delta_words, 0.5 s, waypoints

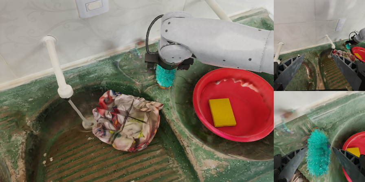R 96 695 491, 2 95 30, 100 0 -6, 72. L -324 394 131, -6 58 81, 100 -2 8, 83. Camera 729, 0 86 50, 100 0 0

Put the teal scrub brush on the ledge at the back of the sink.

R left 3 up 3 away 2 tipaway 0 open 1
